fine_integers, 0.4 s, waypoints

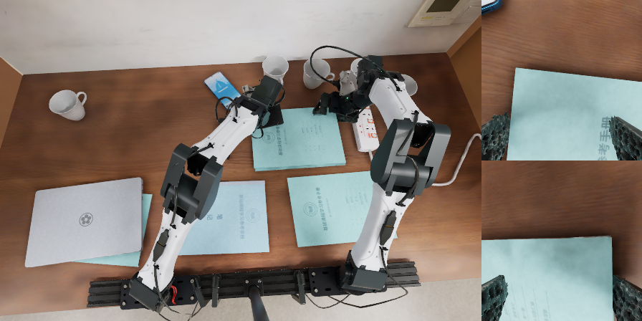R 504 -285 35, 23 33 -91, -11 -92 -36, 84. L 498 -68 32, 42 -19 -89, 7 -97 24, 84. Camera 66 25 789, 36 -2 -93, -6 -100 -1
50446,-28508,3458,-27588,2132,-2966,8436,49831,-6773,3231,28479,1804,6119,8443

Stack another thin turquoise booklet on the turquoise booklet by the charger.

50417,-29007,3958,-27164,1980,-2986,8422,49362,-6244,3731,28499,1633,5904,8400
